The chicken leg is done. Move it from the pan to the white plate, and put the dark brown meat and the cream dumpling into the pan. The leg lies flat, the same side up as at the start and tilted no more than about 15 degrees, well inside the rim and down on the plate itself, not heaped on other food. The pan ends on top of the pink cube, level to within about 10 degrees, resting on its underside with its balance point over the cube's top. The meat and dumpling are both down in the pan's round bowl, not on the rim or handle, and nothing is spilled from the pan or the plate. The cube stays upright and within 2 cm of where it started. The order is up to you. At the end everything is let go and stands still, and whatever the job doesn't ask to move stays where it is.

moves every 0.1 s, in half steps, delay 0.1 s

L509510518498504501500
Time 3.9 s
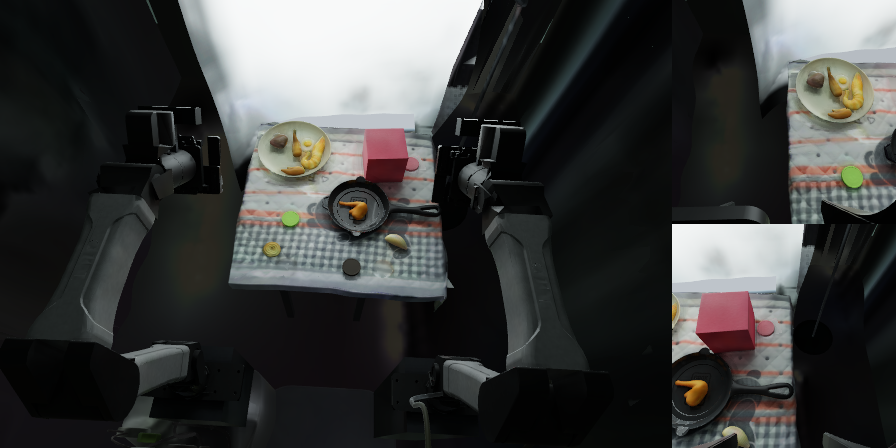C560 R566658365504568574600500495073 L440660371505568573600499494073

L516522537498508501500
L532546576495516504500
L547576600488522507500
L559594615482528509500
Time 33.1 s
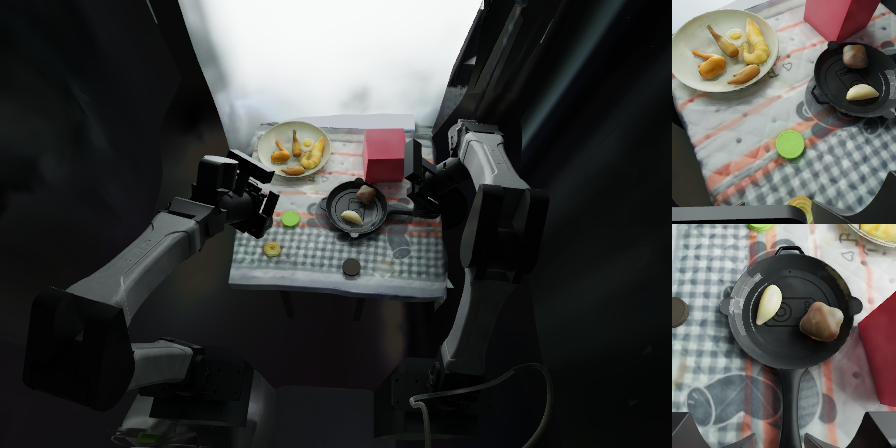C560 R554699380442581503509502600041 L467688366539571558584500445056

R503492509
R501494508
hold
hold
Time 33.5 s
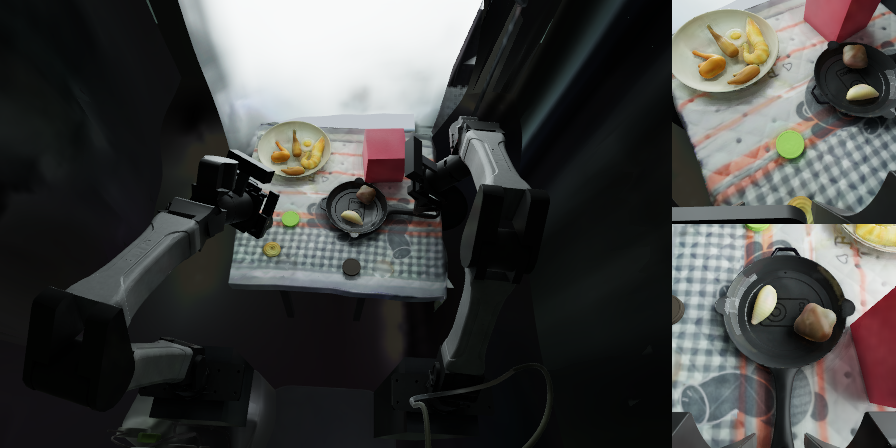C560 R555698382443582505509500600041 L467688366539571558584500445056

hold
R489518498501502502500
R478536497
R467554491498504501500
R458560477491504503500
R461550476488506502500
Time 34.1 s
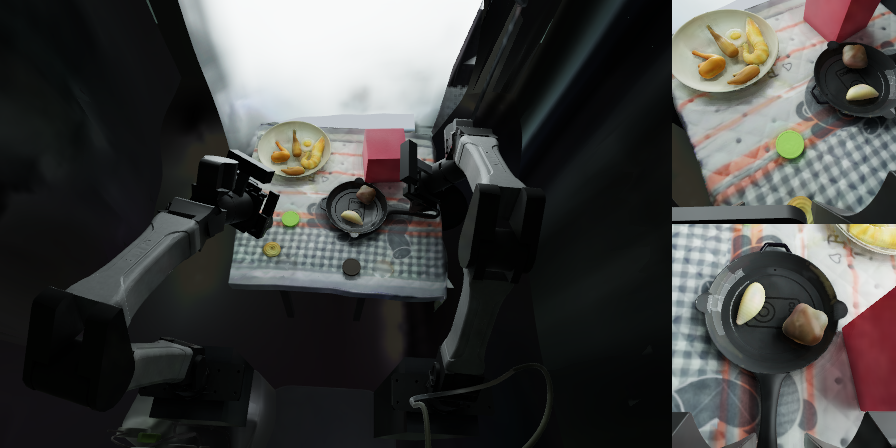C560 R551703385443582510508493599041 L467688366539571558583500445056

R472538476488506502500
R482534481488506502500
R488532485488506502500
R490528484488504502500
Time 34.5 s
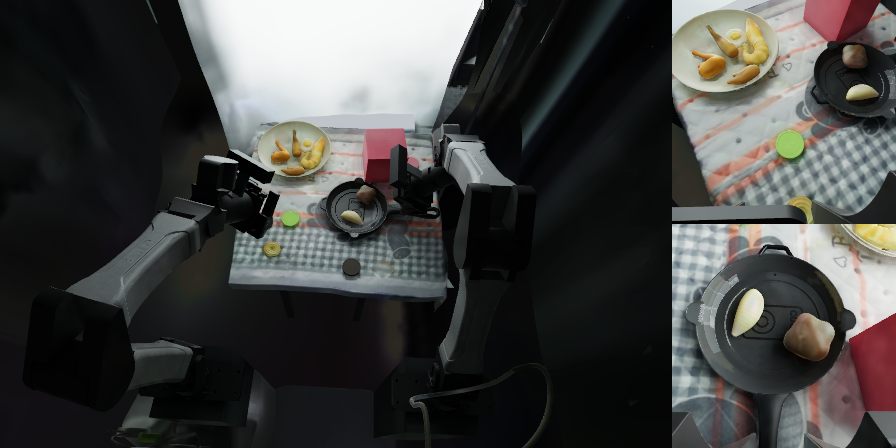C560 R548706385443581510508494599041 L467688366539571558583500445056

R492522484490504502500
R493514486492504501500
R493510486492504501500
R495510485492504501500
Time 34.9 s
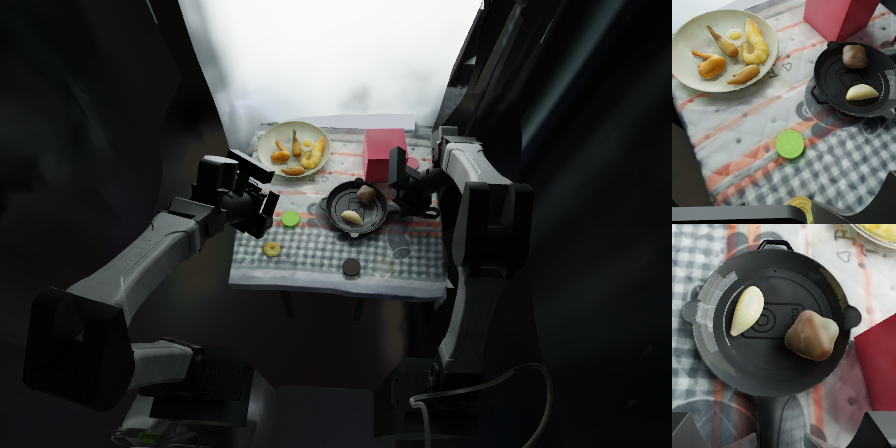C560 R548708385443582509509496599041 L467688366539571558583500445056

R495510487494502502500
R495510487494502502500
R495510487
R497508491
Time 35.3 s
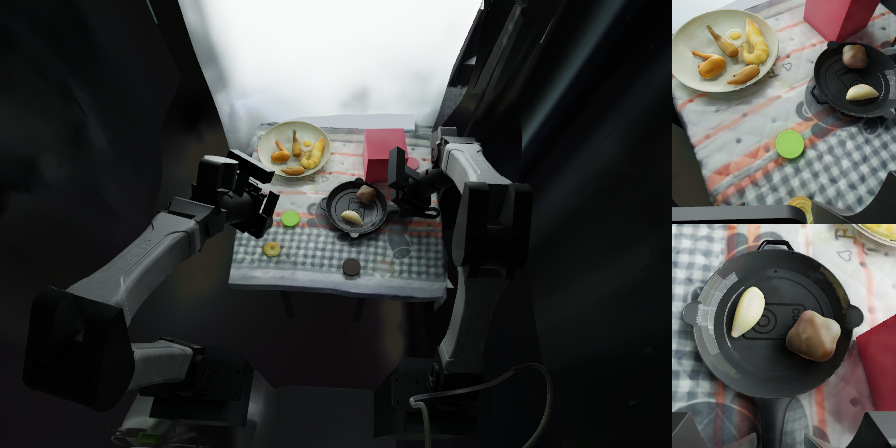C560 R548709384443582508510498599041 L467688366539571558583500445056

R498504494
hold
hold
hold
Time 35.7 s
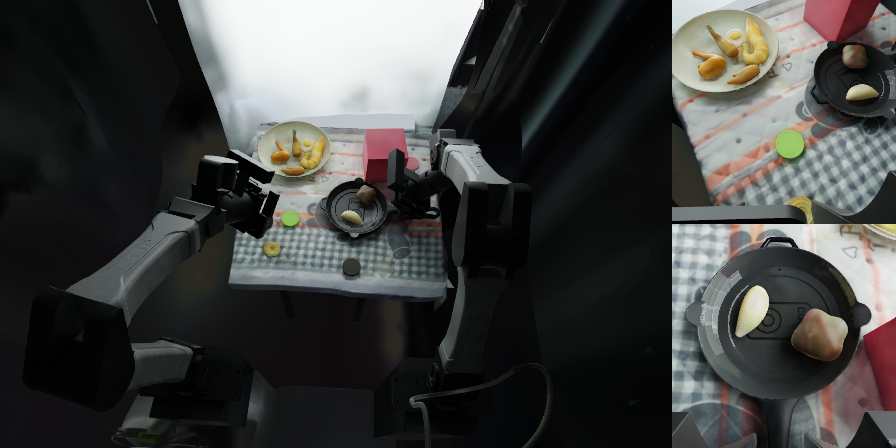C560 R548709383443582507510499599041 L467688366539571558583500445056

hold
hold
R500498500500500500460
R500498500500500500460
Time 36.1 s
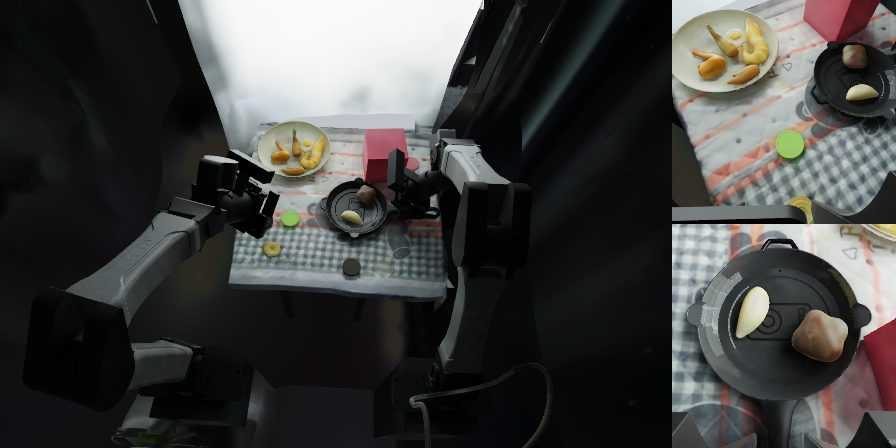C560 R547709383442581507510499599026 L467688366539571558583500445056

R501500502500500500474
R501500502500500500484
R501500502500500500484
R501498502500500500484
R499476503500492500490
R497452503500486500490
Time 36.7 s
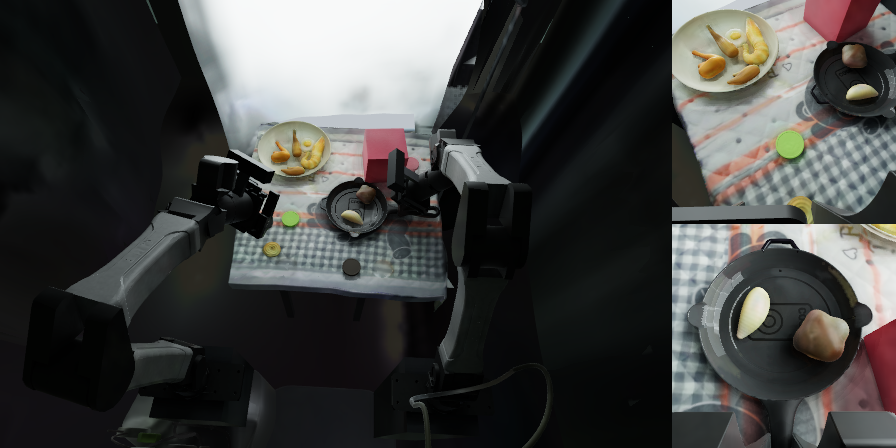C560 R547709383442581506510500599016 L467688366539571558583500445056

R496410508506478498490
R496374518515474499490
R507350530521492499490
R517344536523510498490
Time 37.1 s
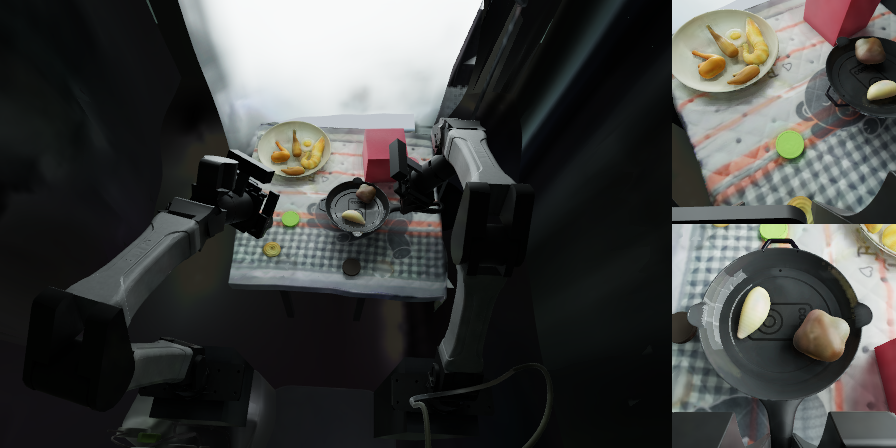C560 R547695380442581497503506600016 L467688366539571558583500445056

R529362549519532499490
R537374565516550498490
R541422579511562500490
R540470579503568501490
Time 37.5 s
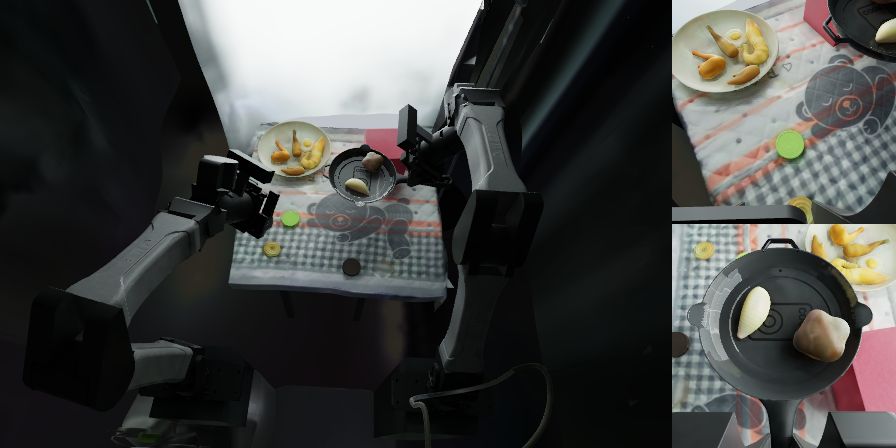C560 R550677390443581515520496598016 L467688366539571558583500445056

R532512569494564502490
R529526557490562502490
R527514544492554501490
R522504530494548500490
